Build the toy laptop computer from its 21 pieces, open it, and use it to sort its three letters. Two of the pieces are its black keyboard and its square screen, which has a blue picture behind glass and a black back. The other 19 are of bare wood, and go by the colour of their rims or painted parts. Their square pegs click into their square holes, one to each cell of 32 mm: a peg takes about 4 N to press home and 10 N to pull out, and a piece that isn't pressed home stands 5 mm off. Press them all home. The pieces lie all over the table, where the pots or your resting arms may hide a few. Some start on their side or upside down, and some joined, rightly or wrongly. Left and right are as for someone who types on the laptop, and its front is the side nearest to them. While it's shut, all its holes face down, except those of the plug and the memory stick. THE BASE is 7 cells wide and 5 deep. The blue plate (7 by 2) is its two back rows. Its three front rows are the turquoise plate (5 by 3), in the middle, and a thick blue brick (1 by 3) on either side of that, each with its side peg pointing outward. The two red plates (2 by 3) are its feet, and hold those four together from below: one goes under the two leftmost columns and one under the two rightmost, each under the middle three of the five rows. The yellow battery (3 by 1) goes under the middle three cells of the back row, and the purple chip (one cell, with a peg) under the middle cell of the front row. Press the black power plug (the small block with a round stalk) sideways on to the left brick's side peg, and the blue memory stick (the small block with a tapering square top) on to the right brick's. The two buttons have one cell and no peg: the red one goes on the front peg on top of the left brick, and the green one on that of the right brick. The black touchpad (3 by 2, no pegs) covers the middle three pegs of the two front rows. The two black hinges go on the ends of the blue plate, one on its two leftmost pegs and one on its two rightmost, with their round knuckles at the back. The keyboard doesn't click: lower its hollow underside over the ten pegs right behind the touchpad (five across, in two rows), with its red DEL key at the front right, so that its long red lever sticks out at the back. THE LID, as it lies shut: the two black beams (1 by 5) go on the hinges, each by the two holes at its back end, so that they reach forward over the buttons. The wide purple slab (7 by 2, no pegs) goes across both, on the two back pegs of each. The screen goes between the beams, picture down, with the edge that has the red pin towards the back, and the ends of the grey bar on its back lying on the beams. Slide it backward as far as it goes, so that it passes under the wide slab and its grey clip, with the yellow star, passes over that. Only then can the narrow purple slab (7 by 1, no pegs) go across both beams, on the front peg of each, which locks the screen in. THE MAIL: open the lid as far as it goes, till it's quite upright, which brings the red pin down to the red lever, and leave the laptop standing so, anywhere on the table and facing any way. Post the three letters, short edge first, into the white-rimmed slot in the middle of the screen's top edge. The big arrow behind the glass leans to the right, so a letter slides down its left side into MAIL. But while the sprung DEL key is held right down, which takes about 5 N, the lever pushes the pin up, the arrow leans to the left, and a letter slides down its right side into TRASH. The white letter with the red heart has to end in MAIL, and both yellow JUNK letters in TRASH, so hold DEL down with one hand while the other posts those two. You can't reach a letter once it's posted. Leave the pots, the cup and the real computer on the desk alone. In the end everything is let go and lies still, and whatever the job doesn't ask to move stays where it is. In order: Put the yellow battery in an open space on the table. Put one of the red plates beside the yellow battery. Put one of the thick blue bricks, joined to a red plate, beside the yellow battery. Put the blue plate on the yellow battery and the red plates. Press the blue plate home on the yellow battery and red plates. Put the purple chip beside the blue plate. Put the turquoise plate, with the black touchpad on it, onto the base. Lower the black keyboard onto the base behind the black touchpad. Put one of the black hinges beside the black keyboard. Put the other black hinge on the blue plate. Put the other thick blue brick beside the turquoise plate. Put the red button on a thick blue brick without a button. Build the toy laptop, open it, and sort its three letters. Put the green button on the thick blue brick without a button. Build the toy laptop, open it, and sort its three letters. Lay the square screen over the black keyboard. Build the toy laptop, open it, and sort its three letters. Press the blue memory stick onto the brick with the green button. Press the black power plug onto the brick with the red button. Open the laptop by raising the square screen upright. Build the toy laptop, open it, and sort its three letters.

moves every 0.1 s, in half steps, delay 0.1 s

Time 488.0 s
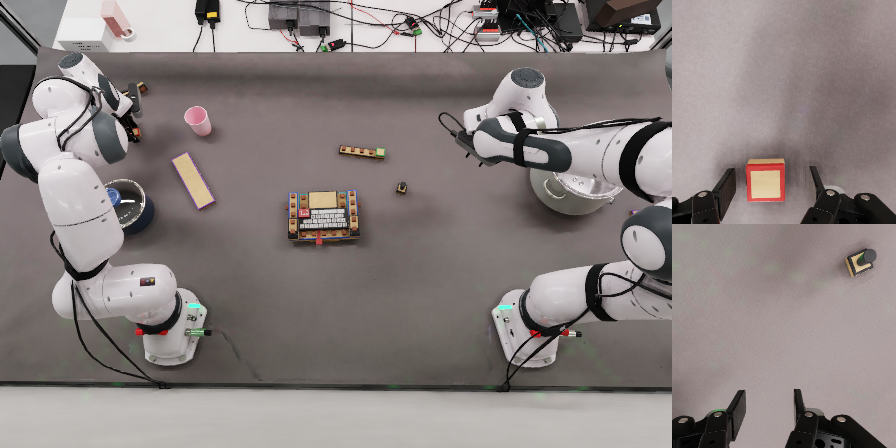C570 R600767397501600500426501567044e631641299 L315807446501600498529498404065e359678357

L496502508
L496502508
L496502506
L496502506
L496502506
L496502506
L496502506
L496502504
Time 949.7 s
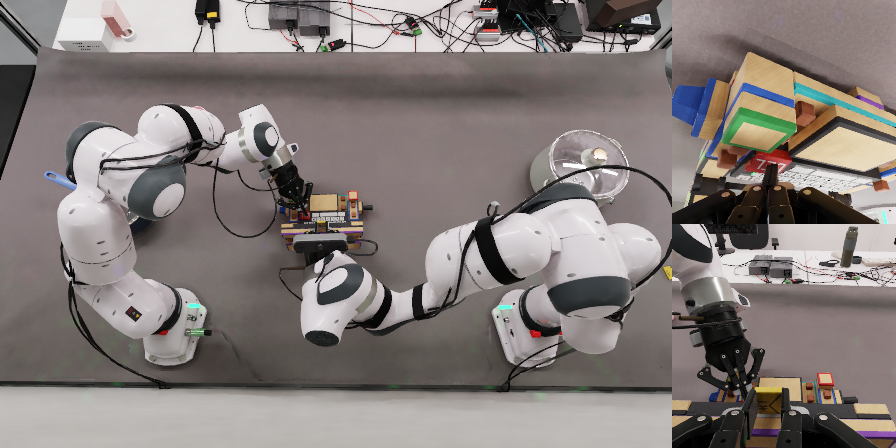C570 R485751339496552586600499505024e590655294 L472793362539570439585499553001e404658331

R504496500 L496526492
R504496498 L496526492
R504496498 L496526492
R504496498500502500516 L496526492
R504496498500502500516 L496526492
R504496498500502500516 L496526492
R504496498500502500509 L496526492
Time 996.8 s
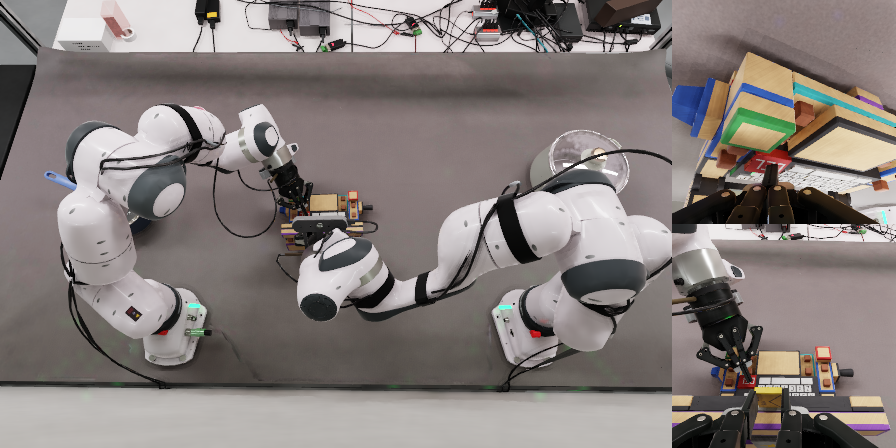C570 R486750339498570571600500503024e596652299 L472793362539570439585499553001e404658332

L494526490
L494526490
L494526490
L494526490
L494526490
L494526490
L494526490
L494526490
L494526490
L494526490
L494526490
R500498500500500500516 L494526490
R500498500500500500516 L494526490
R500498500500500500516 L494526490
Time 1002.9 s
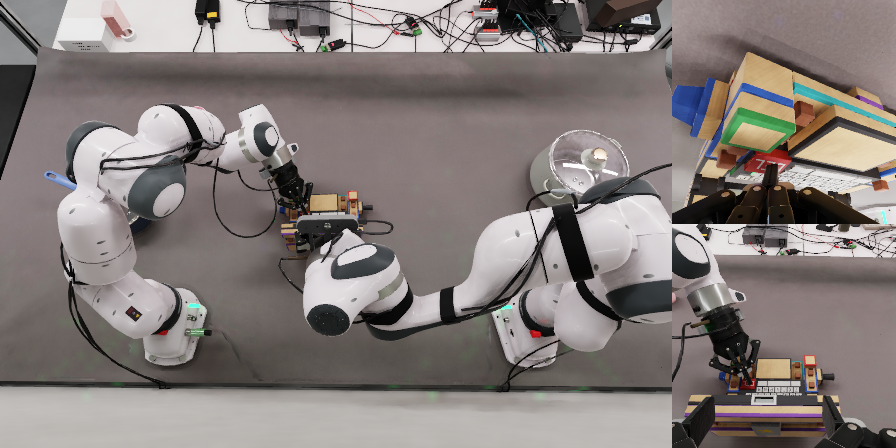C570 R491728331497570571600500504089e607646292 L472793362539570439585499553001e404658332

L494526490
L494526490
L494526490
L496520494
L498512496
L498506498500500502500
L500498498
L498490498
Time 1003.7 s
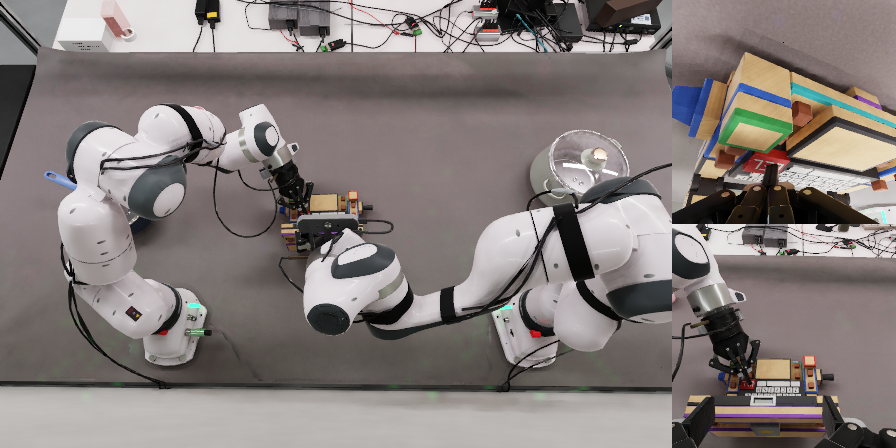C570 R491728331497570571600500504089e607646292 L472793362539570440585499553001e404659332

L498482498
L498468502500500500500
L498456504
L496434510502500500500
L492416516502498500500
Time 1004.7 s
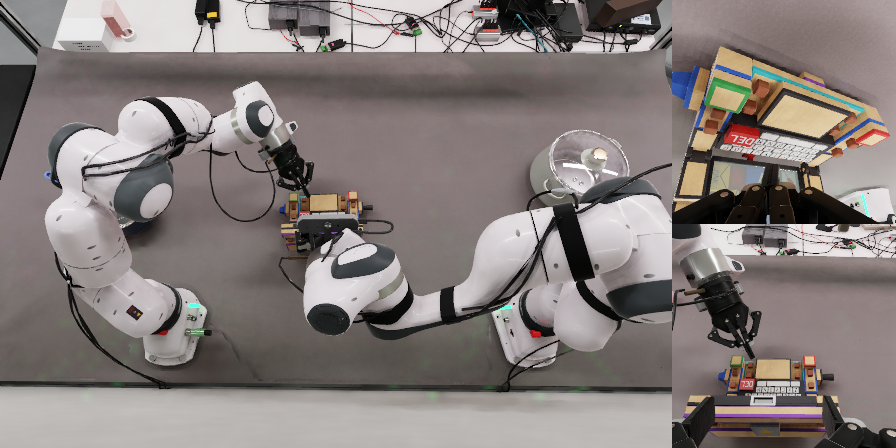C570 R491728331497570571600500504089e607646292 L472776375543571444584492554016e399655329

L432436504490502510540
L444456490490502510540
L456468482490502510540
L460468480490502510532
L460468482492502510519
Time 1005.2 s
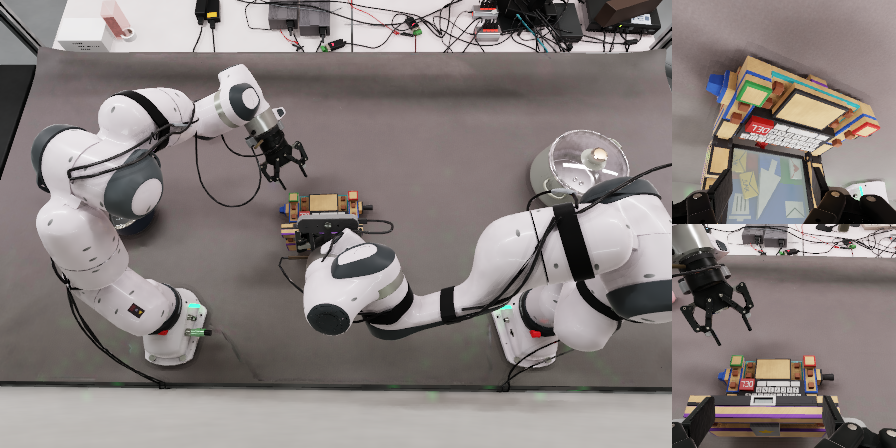C570 R491728331497570571600500504089e607646292 L466770378542570442584494554084e395653328

L458468482492502510505
L456468480490502510500
L458468480490502508500
L464470480492502508500
L468472482494502508500
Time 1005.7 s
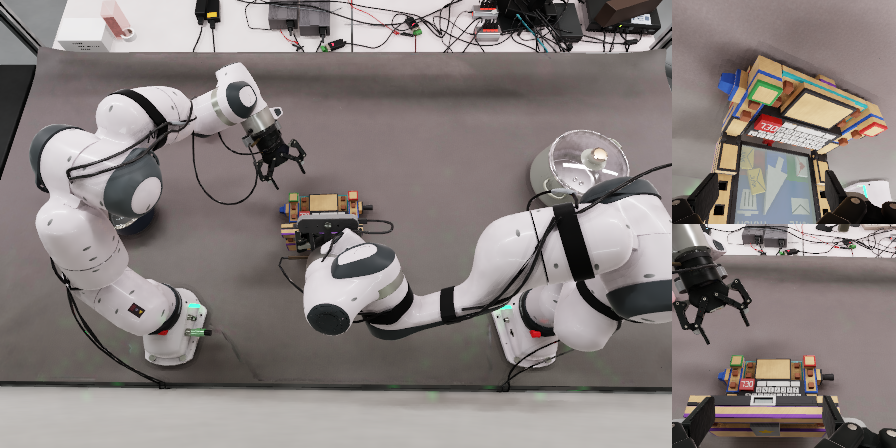C570 R491728331497570571600500504089e607646292 L463769378541569441584497554089e395653328

L472472482494502508500
L474472480494502508500
L474472482494502508500
L474472482494502508500
L474474482494502508500
L472474482496502508500
L472474482496502508500
L472474482496502508500
L474474482494502508500
L474474482494502508500
L478474484496502506500
L480478486
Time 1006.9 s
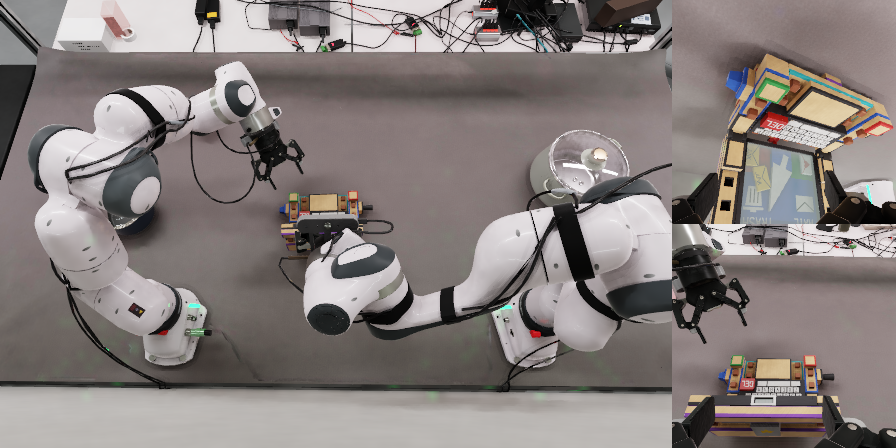C570 R491728331497570571600500504089e607646292 L462768377539569439585498553089e394653328

L482480486
L482482486
L482482486
L486484490
L490488492
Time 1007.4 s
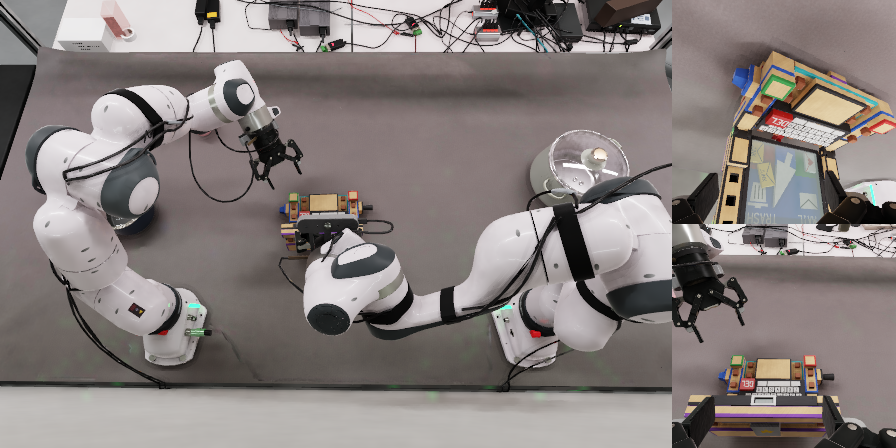C570 R491728331497570571600500504089e607646292 L460767376538569438585500552089e394652327

L494496494
L498500492
L498504492
L498504492
L498504492
L498504492
L498504494
L498504494
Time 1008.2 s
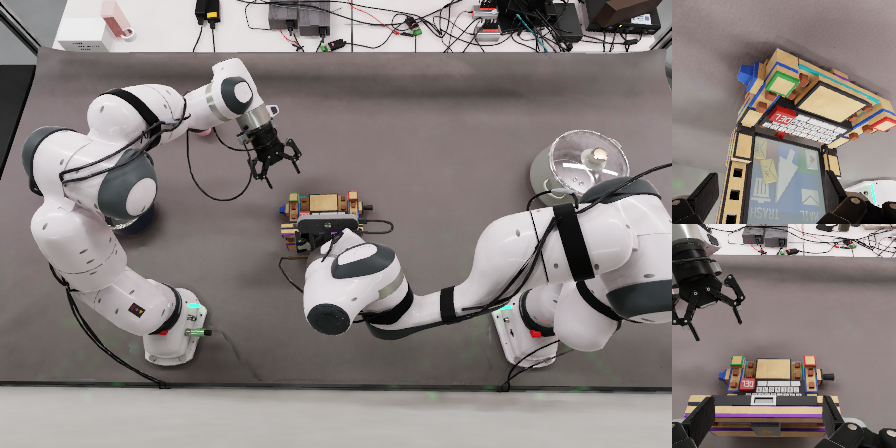C570 R491728331497570571600500504089e607646292 L460766376537569438585501553089e393652327

L500502496
hold
hold
hold
hold
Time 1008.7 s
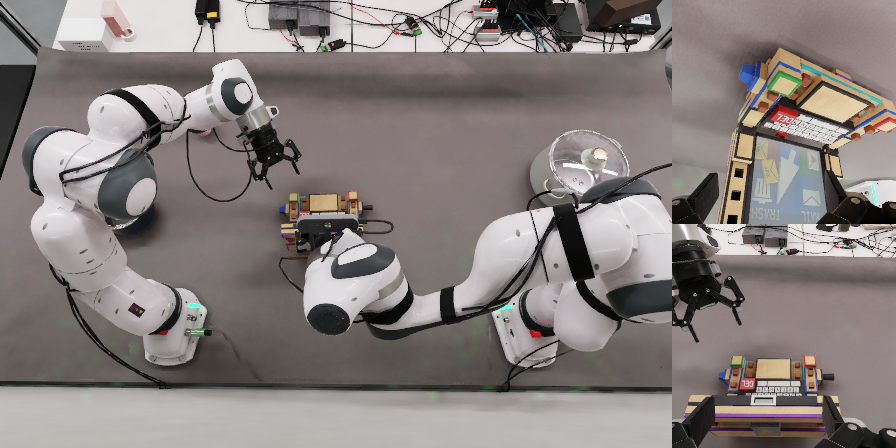C570 R491728331497570571600500504089e607646292 L459766375537569438585501553089e393651327

hold
hold
hold
hold
hold
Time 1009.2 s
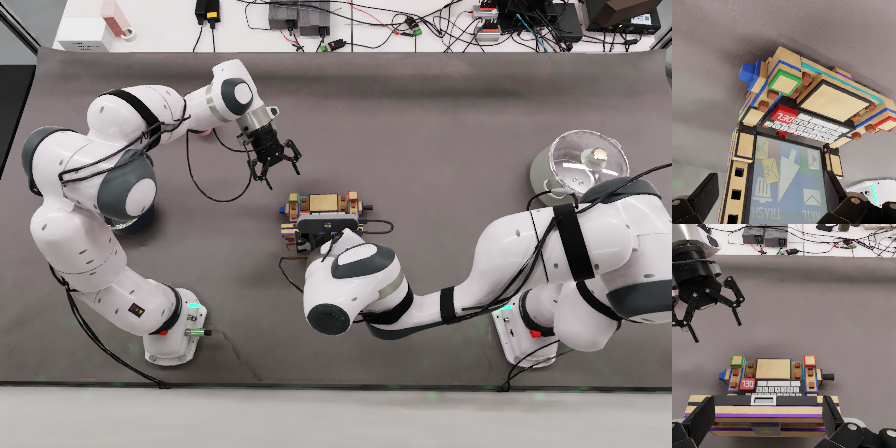C570 R491728331497570571600500504089e607646292 L460766375537569438585501552089e393651326

hold
hold
hold
hold
hold
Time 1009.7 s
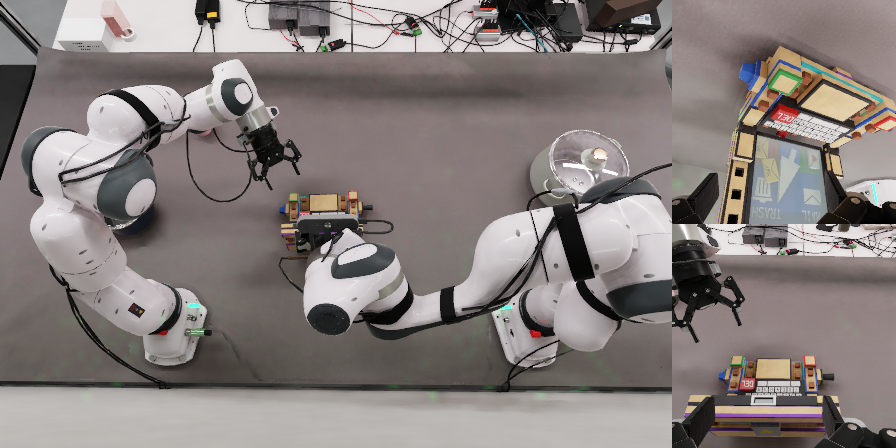C570 R491728331497570571600500504089e607646292 L460766375537569438585501552089e393651326

done
